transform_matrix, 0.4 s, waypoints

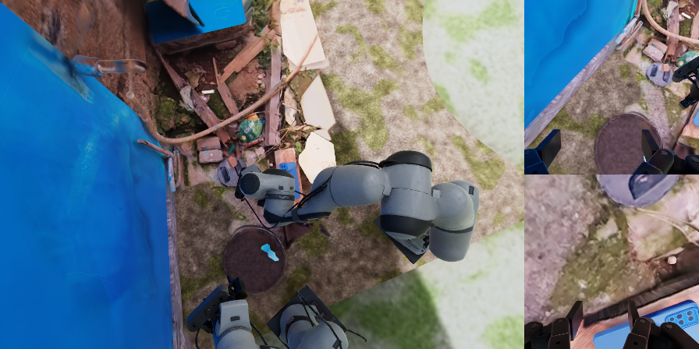R 473 35 124, -11 -16 -98, 55 -83 7, 54. L 343 363 502, 47 -2 -88, 2 -100 3, 88. Camera 415 130 1429, 10 -9 -99, -67 -74 0
right matrix: 0.828 0.550 -0.108 0.473 0.533 -0.832 -0.156 0.035 -0.176 0.071 -0.982 0.124; gripper: 0.054
left matrix: 0.882 0.019 0.470 0.343 0.030 -0.999 -0.018 0.363 0.469 0.030 -0.882 0.502; gripper: 0.088

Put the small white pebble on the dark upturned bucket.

right matrix: 0.562 0.813 -0.152 0.572 0.785 -0.582 -0.211 -0.048 -0.260 0.000 -0.966 0.087
